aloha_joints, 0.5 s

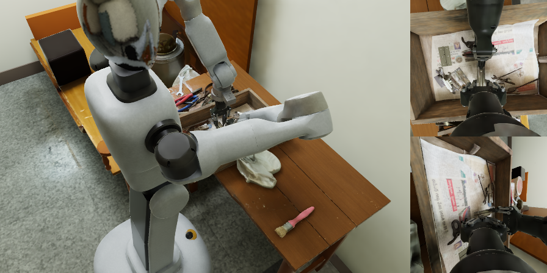R joints -148 -75 71 103 -2 -1 -3, 386 104 35, 9 63 -77, 10 76 64, 0. L joints 132 72 -52 -105 -72 25 21, 393 154 20, 0 -1 -100, -99 13 0, 32. Camera -206 -668 1130, 35 55 -76, 85 -53 0
[2.298, 1.256, -0.915, -1.834, -1.249, 0.435, 0.358, 0.31, -2.585, -1.305, 1.234, 1.799, -0.033, -0.025, -0.058, 0.00]

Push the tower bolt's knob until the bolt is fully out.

[2.299, 1.257, -0.914, -1.835, -1.249, 0.435, 0.356, 0.00, -2.622, -1.293, 1.289, 1.786, -0.058, -0.028, -0.107, 0.00]
